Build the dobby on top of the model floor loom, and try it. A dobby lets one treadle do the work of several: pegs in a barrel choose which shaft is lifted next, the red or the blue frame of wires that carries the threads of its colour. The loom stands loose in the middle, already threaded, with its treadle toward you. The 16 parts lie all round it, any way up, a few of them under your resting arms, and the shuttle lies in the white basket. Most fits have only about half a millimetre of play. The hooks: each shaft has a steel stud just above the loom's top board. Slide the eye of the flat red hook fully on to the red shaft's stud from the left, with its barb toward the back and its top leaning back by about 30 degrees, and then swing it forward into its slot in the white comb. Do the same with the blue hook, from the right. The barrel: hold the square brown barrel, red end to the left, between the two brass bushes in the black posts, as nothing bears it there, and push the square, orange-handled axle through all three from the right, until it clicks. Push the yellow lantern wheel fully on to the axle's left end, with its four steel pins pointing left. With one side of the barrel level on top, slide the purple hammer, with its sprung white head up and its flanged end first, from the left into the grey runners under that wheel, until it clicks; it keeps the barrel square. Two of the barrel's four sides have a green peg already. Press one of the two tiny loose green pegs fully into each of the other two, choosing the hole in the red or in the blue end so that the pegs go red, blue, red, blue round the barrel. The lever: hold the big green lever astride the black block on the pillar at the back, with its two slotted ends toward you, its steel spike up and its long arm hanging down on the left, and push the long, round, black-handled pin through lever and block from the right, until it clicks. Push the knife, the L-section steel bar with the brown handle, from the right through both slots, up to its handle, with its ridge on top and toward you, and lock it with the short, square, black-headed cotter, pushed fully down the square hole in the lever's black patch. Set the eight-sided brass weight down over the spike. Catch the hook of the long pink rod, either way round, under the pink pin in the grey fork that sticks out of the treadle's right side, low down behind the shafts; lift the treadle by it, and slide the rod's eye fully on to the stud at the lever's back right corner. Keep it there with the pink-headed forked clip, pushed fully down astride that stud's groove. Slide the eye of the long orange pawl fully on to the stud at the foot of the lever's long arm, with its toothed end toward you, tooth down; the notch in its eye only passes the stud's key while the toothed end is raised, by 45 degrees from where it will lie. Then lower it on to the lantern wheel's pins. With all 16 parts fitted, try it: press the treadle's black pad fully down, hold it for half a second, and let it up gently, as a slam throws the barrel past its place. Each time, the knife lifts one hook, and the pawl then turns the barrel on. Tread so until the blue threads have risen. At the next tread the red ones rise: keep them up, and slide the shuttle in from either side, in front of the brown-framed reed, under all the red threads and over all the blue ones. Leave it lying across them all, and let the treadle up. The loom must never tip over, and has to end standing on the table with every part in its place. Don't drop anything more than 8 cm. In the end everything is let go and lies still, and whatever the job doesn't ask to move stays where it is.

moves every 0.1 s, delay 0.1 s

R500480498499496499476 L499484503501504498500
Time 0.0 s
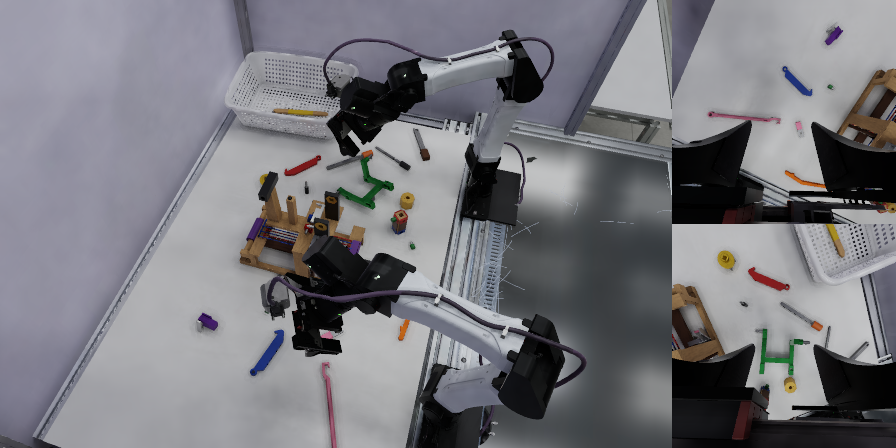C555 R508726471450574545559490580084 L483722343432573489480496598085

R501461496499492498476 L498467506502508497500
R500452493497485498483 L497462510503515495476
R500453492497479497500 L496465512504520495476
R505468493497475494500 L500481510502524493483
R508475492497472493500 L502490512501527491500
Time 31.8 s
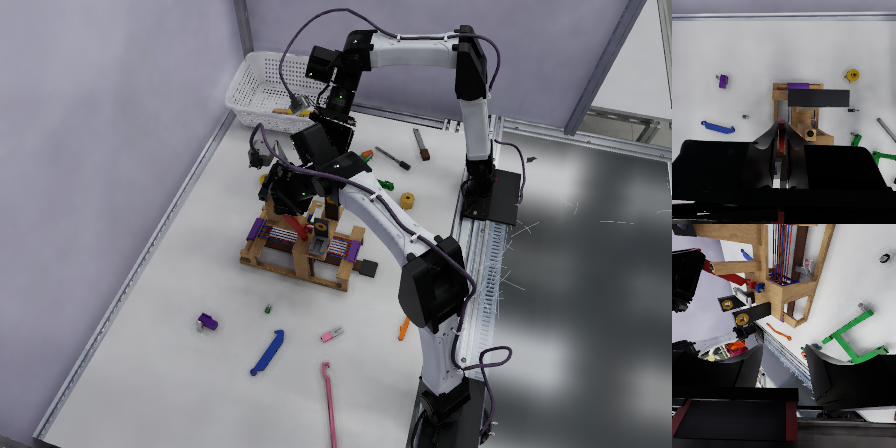C555 R500720449469568434510571569060 L467713409427564522530501595008

R500497500
R500497500
R500497500
R500498500
hold
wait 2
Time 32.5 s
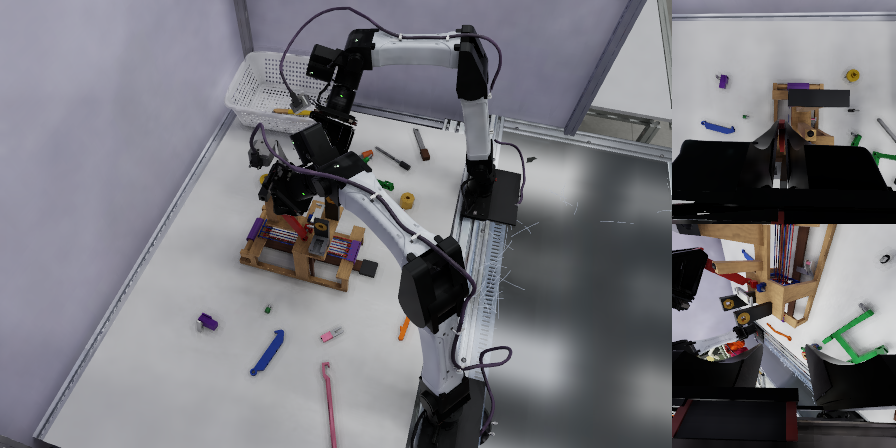C555 R500719449468568434510571569060 L467713409427564522530501595008

hold
L500499501
L500499502
L500499502
L500499503
L501499503
L501499502
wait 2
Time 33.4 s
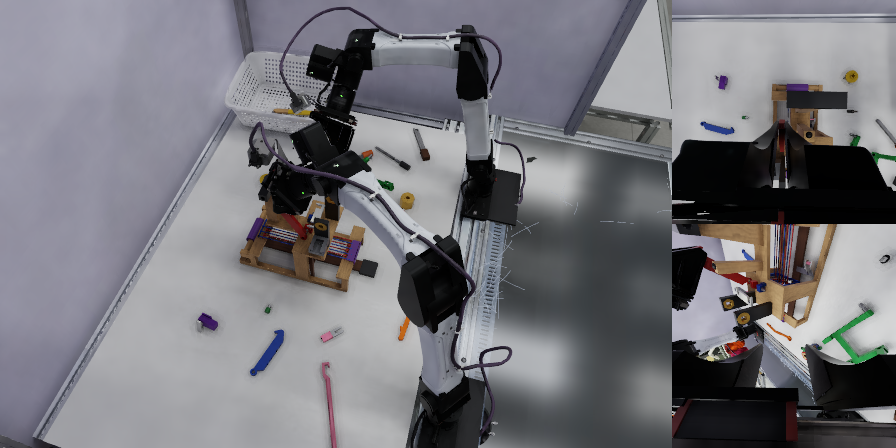C555 R500719449468568434510571569060 L466713409426564523530500596008

hold
hold
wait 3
L500500501
hold
hold
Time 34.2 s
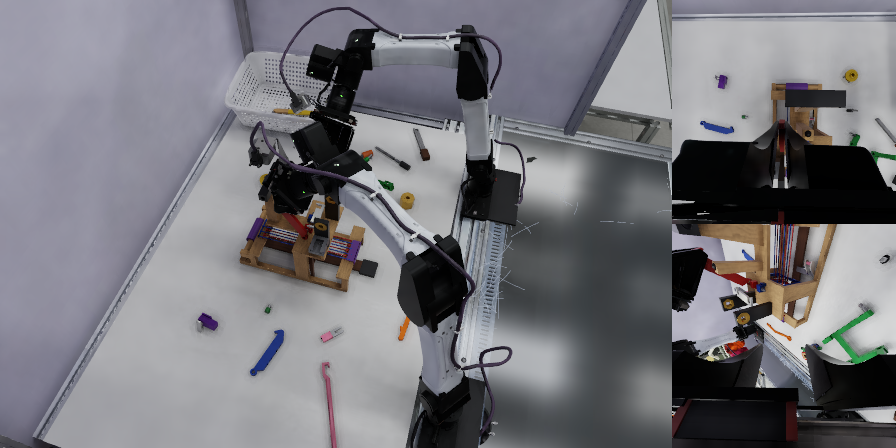C555 R500719449468568434510571569060 L467713409427564523530500595008

L500500501
L500500501
L501500502
hold
L501500502
hold
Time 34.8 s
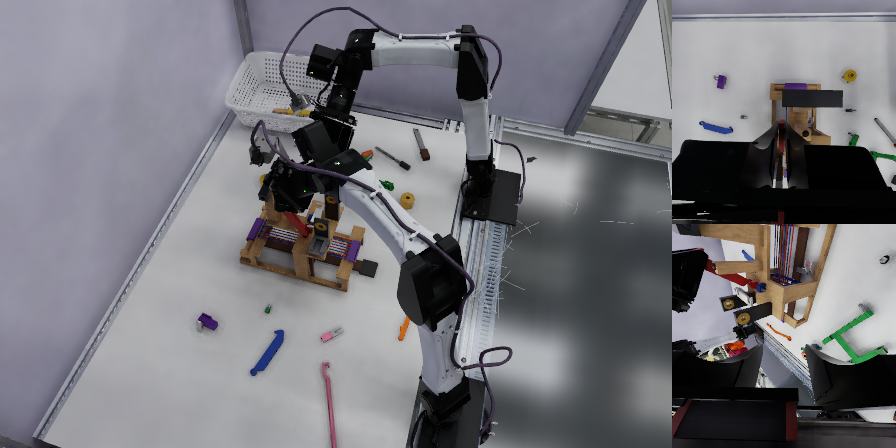C555 R500719449468568434510571569060 L467713410427564523530500595008

hold
L500500501
hold
L500500502
hold
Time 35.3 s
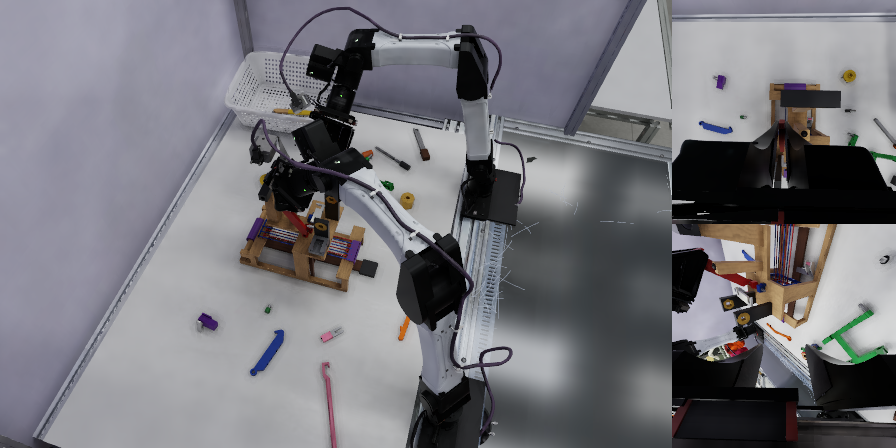C555 R500719449468568434510571569060 L467713411427564523530500595008

L500500501
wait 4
L501500502
L501500503
L501500503
L501500503
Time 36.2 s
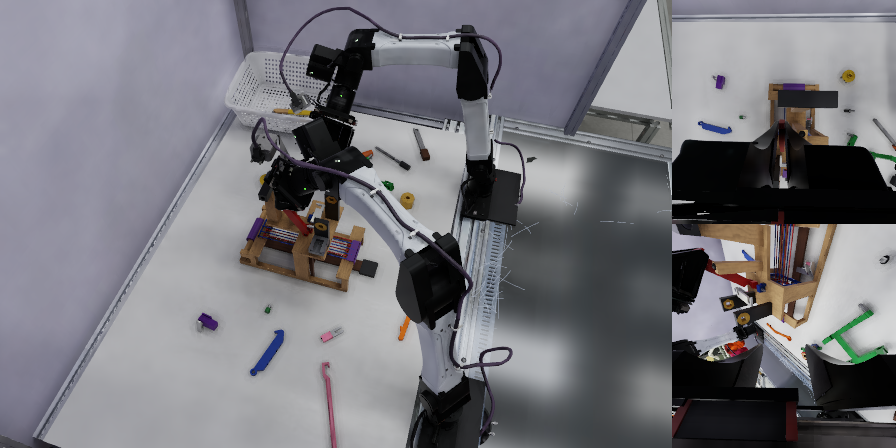C555 R500719449468568434510571569060 L467713412427564523530500595008

L501500502
L501500503
L501501503
L501501503
hold
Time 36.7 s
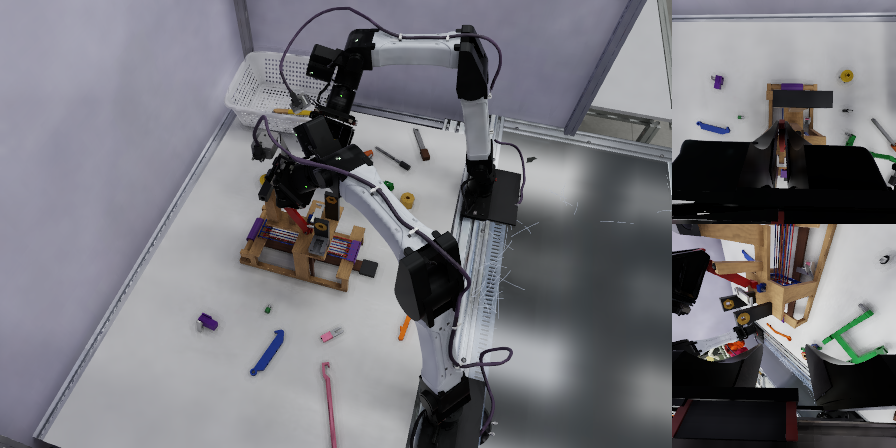C555 R500719449468568434510571569060 L468713413427564523530501595008

hold
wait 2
L502499501502500502493
L504498500503501505493
L506497499503501507493
L508496498504501508493
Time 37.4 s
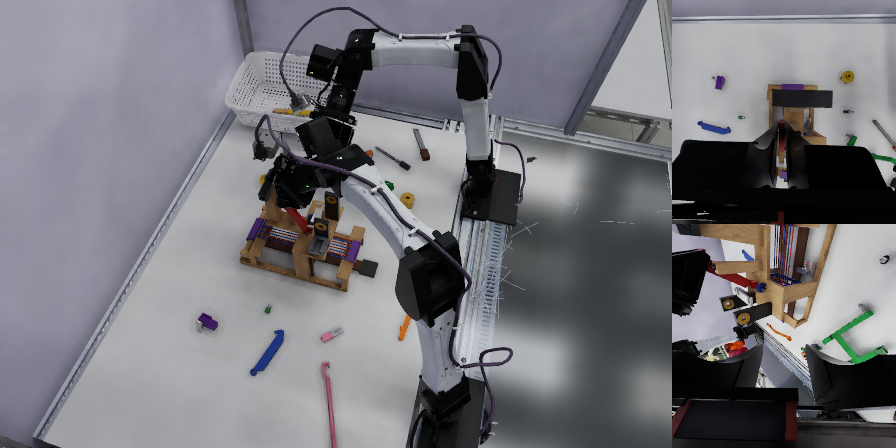C555 R500719449468568434510571569060 L468713413425562522529501596008

L508496499504501508493
L508496498504502509493
L509496498504502509493
L508496498504502509493
L508496499503502508493
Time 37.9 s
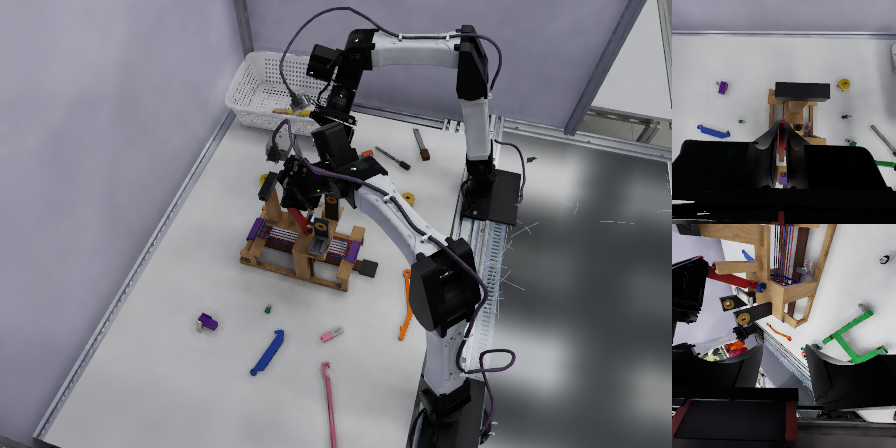C555 R500719449468568434510571569060 L470711412418553524528501596008

L508496498503502508493
L507497499503502507493
L506498498503502506493
L506498499503502505493
L505498499503502505493
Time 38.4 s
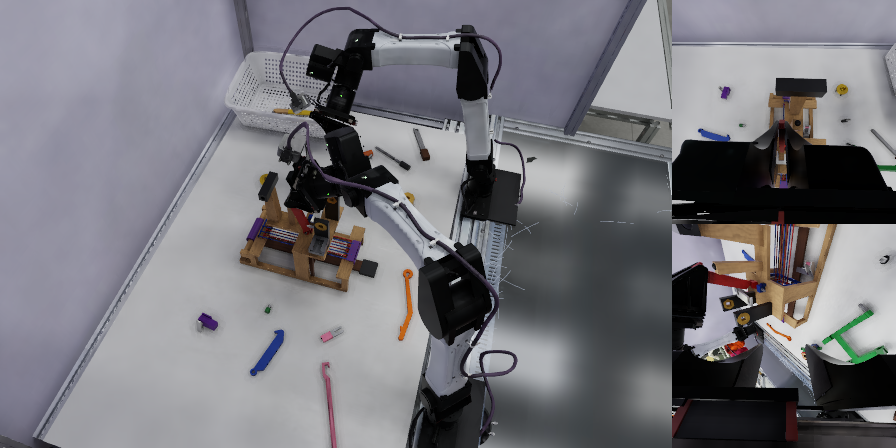C555 R500719449468568434510571569060 L472710411414545524528501596008

L505499499503502504493
L505499499503503504493
L505499499503503504493
L505499499503502504493
L505499499502502504493
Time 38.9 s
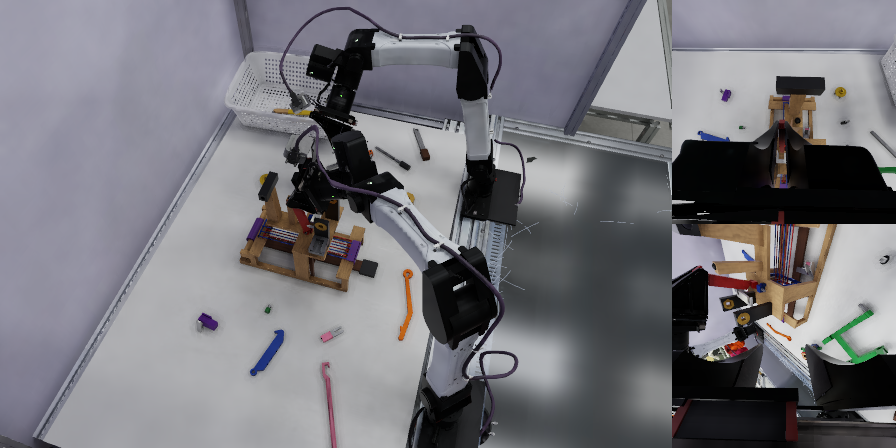C555 R500719449468568434510571569060 L474709411412540525528501596008

L505499499502502504493
L505499498503502505493
L505499498503502504493
L505499498503502504493
L505499498503502504493
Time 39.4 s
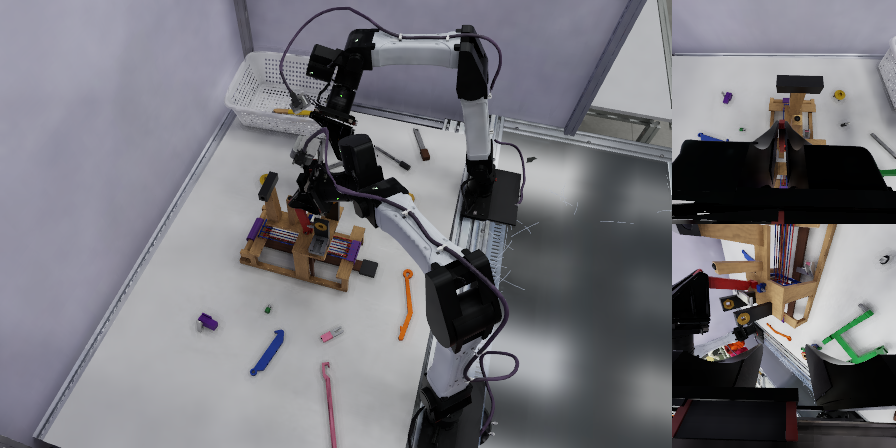C555 R500719449468568434510571569060 L475709411410536526528501596008

L506499498503503506493
L507499498503503507493
L508499498504503508493
L508499497503502508493
L508499497503502508493
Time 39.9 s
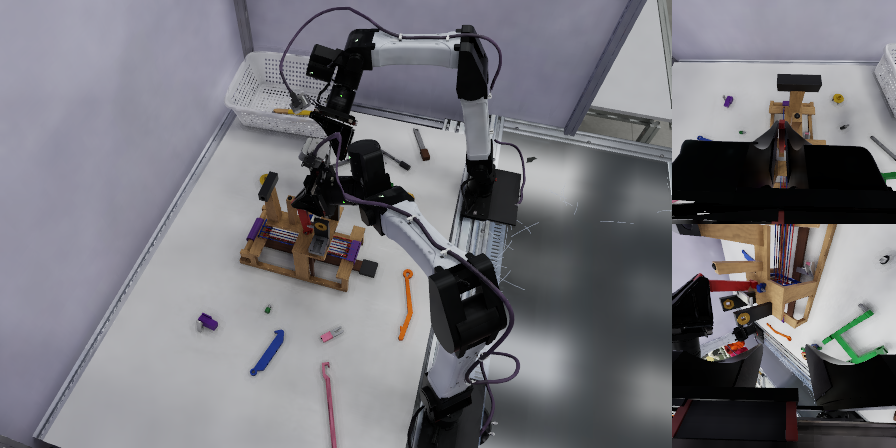C555 R500719449468568434510571569060 L477708410408528527528501596008

L508500498503502508493
L508500498503503508493
L508500498503503508493
L508500498503503508493
L508500498503503508493
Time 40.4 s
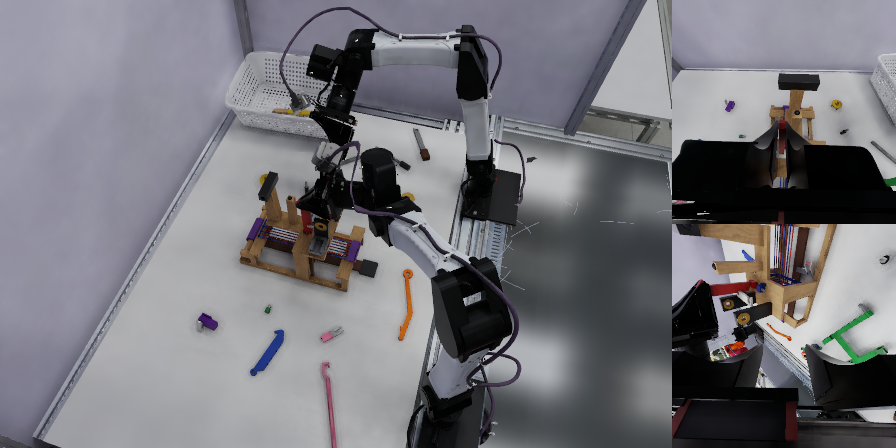C555 R500719449468568434510571569060 L479708409405518527527501596008

L509500498503503508493
L508500497503503508493
L506500498502504506493
L504500498501504504493
L503500499501504502493
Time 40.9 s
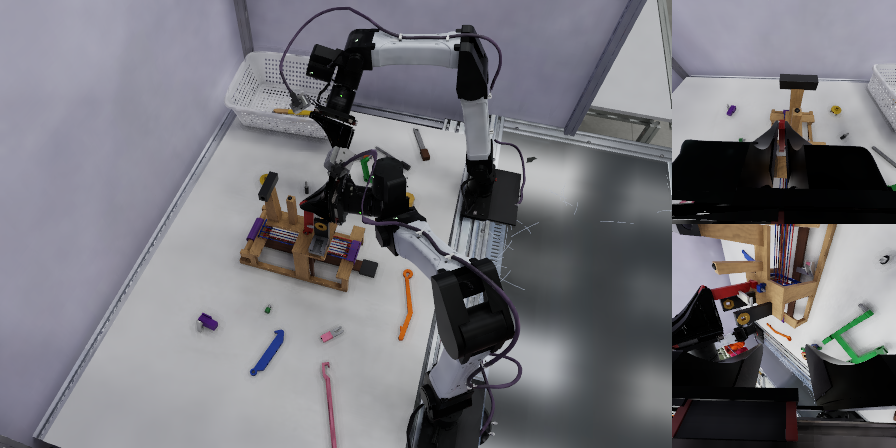C555 R500719449468568434510571569060 L481708408404509526526500596008

L502500499501504501493
L502500499501504501493
L502500499501504501493
L502500499500503500493
L502500500500503500493
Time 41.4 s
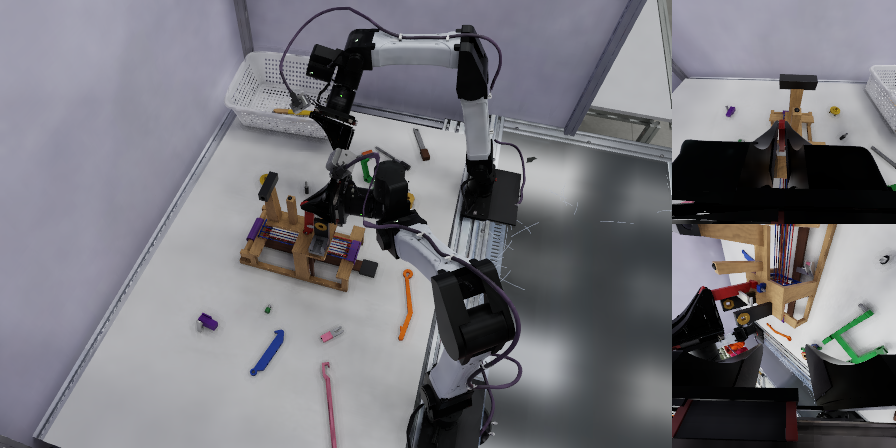C555 R500719449468568434510571569060 L482708408404508527527500596008

hold
hold
L501501500499501499525
L501501500499500500525
L500501500499500500522
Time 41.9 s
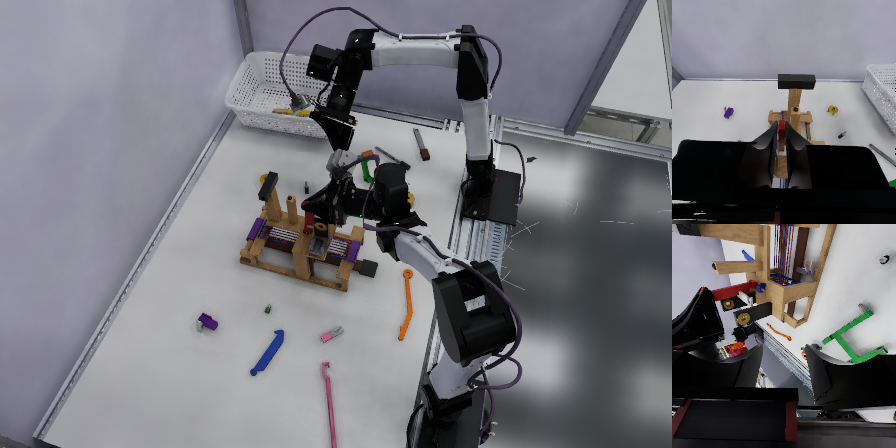C555 R500719449468568434510571569060 L482708409405508530530500595020

L499500498
L498493497
L497486496
L497480497
L496472499
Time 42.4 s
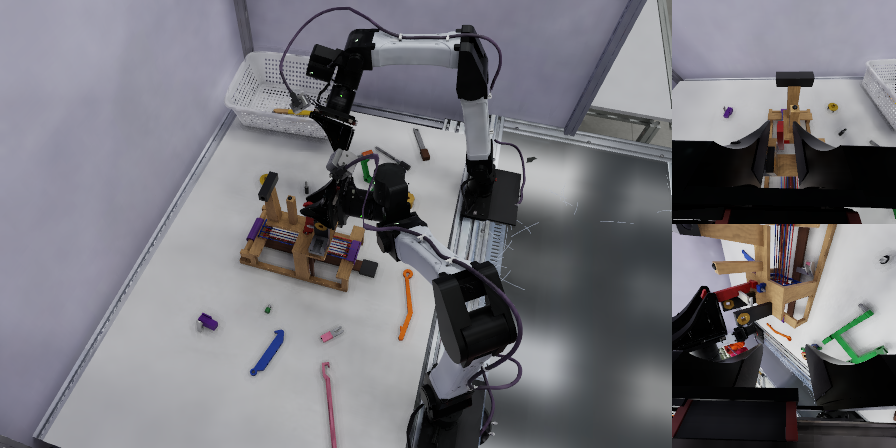C555 R500719449468568434510571569060 L482708408405509531531501595031

L496473501502498501500
L497480500
L497488500
L497492500
L497491500
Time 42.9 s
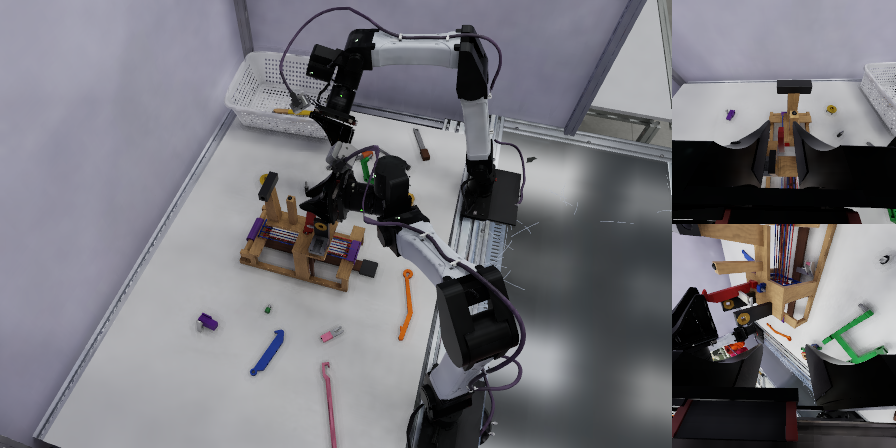C555 R500719449468568434510571569060 L482704409405509531531502595031

L497490500
L498490500
L498493500
L498497499
L499499498
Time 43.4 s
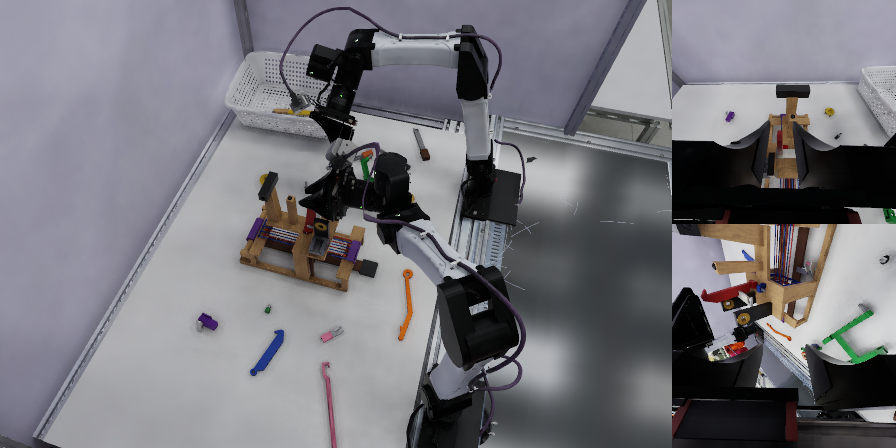C555 R500719449468568434510571569060 L482701409405508531531500595031

L499501498
hold
hold
hold
hold
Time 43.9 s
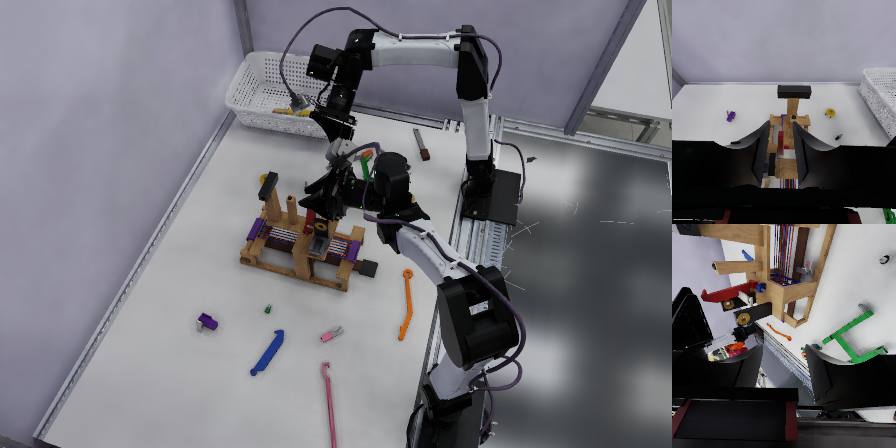C555 R500719449468568434510571569060 L482701409405508530530500595031

L492489496501498497500
L483477491501495494500
L474481481503491488518
L468494471504487484518
L479514476501491485513
L483530475500491482500
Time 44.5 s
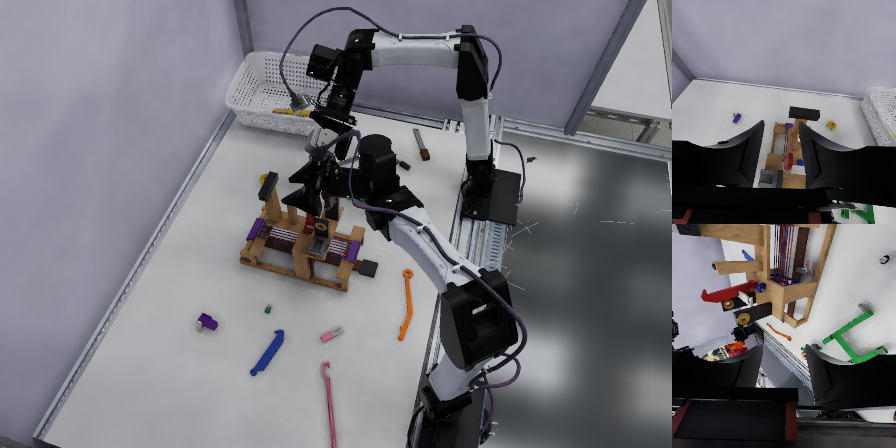C555 R500719449468568434510571569060 L473691403403513520519492598049

L486536476501490481500
L482535472504487480500
L479537469506484480500
L483545470506483479500
L486550472506483478500
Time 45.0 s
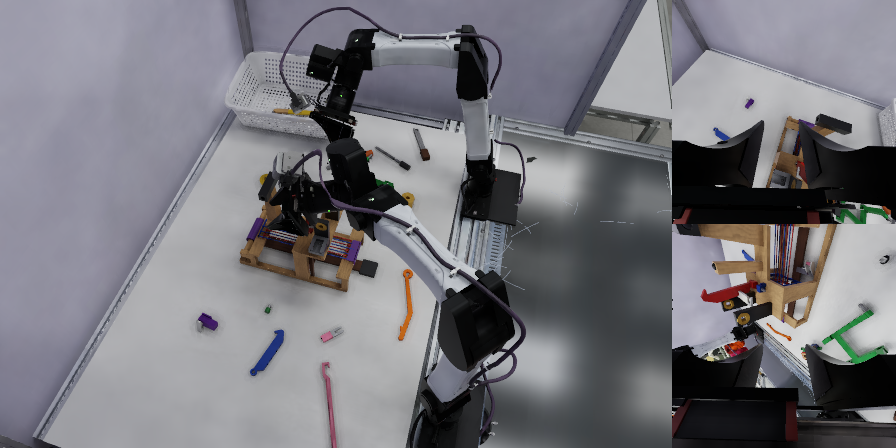C555 R500719449468568434510571569060 L466696391405529505500484599049

L489550472506482478500
L490548471507482479500
L493548471507481480500
L495548471507480480500
L496549472506479481500
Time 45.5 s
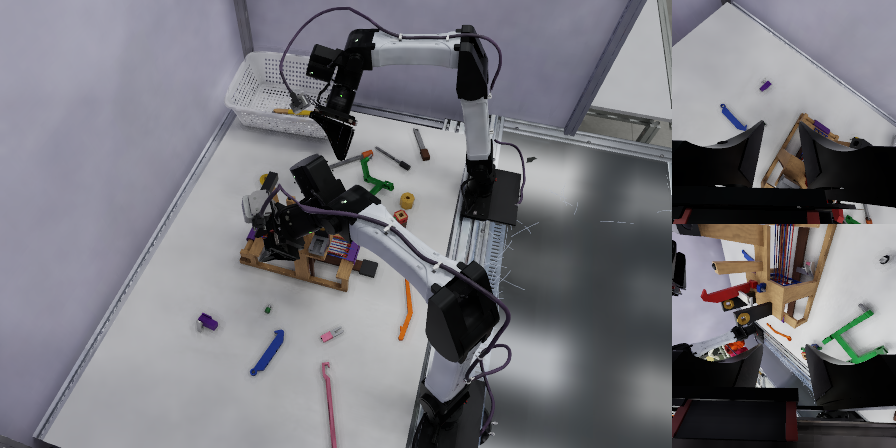C555 R500719449468568434510571569060 L460709380414549488474477594049

L498550473506479481500
L500551471505479480500
L502551471505479480500
L504552471505478480500
L507553470504478480500
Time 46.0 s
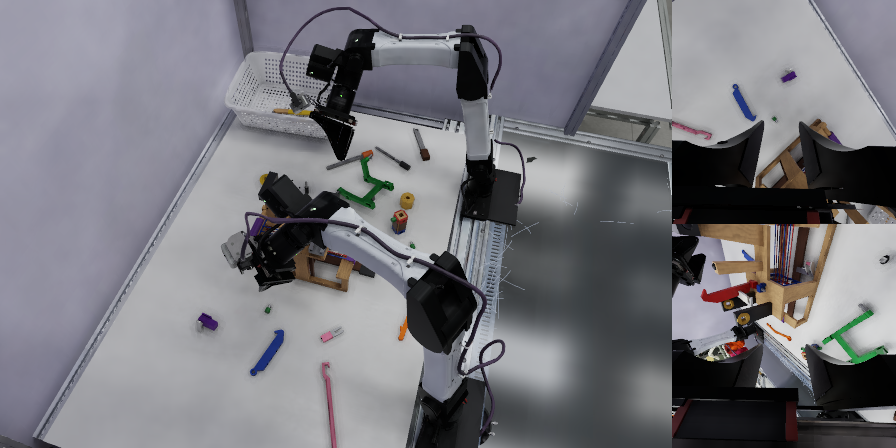C555 R500719449468568434510571569060 L457722369430566472447477582049

L510554471503479479500
L511554471503480479500
L511543478502484483500
L512543478502486484500
L513543478501487484500
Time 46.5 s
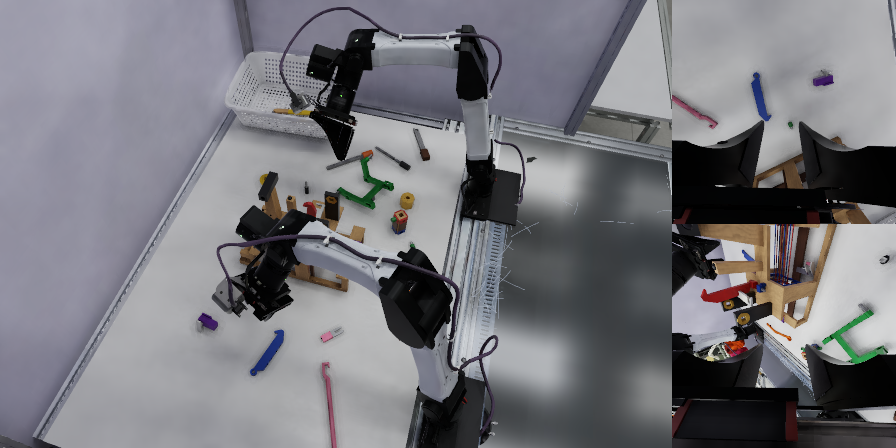C555 R500719449468568434510571569060 L458737359451579462426485565049

L513546476501487484500
L514542479499490485500
L515542481498493486500
L515538484498496488500
L513537484498497490500
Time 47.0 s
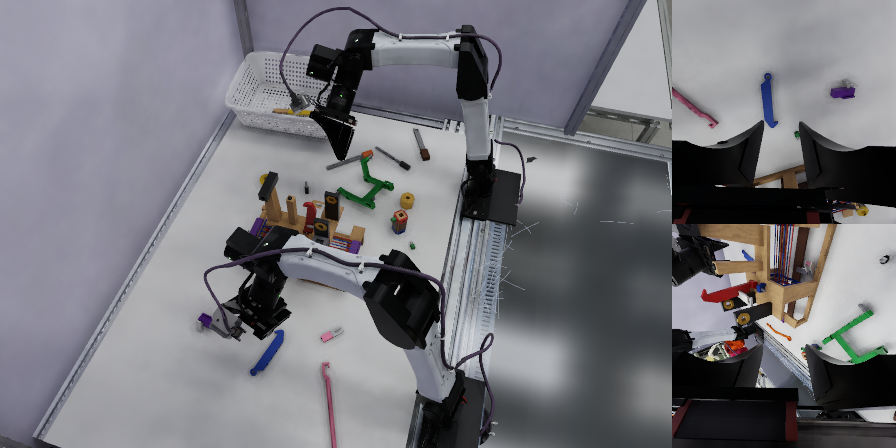C555 R500719449468568434510571569060 L458746354463584460418490556049

L510535484498497491500
L508532487498497492500
L508529489498498492500
L509528489498499492500
L510528489498499492500
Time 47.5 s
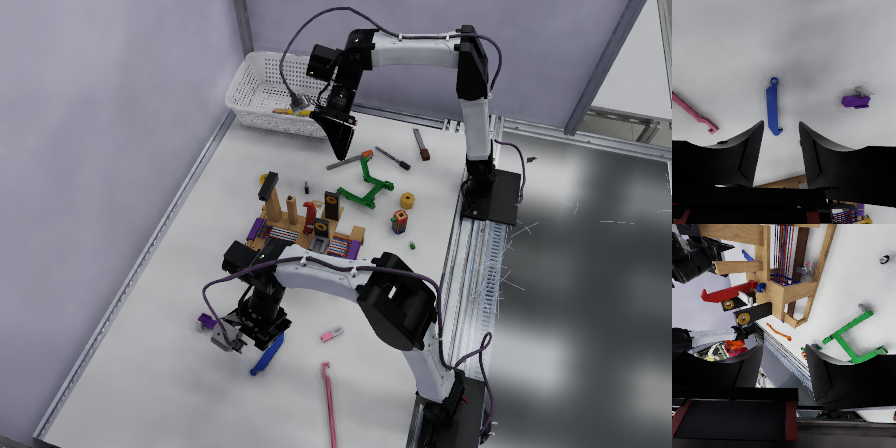C555 R500719449468568434510571569060 L458751351467585459416492553049

L510528488497499492500
L510527489497499491500
L511525490497500491500
L512522491497500492500
L512520492497500492500
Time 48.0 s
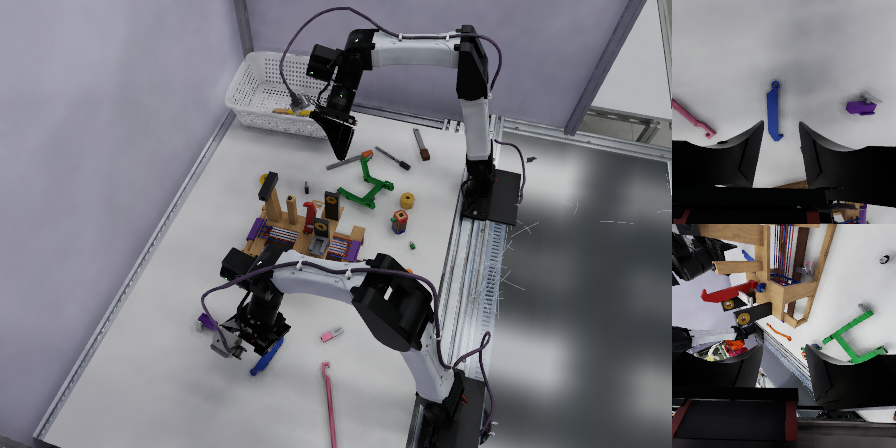C555 R500719449468568434510571569060 L457754349468585459415493552049

L513519492497500492500
L512518492497500492500
L512518492497500492500
L511516493497500493500
L509511495498501494500
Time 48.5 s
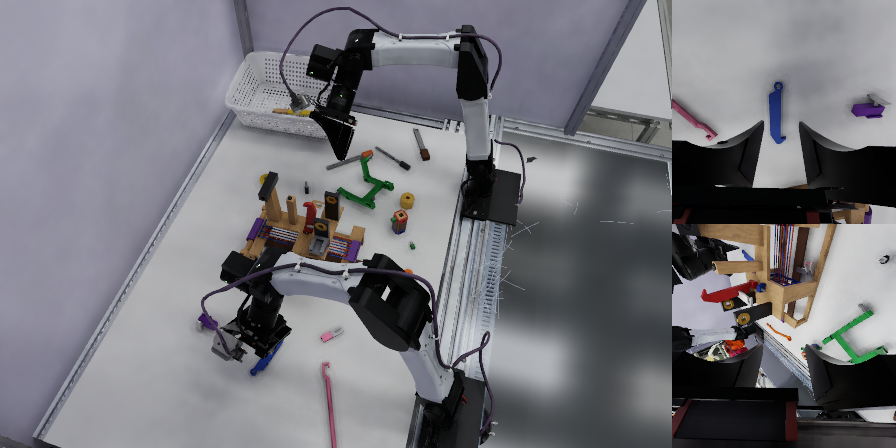C555 R500719449468568434510571569060 L459757348471586458414496552049

L506504497499501497500
L503500498
L502499499
L501498500
L500497500
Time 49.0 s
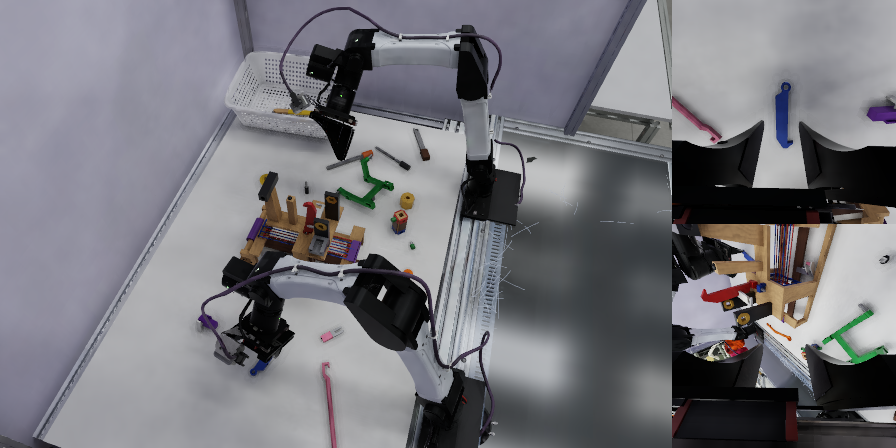C555 R500719449468568434510571569060 L460760347474586457415500552049

L500497500
L500497500
L500498500
L500498500
L500497500
L499497500
L499497501
L499497501
L499497501
L499497500
L499497501
L499497501
L498501498
L496506496
L495511494
L494513493
L494512495
L493512497
L494513498
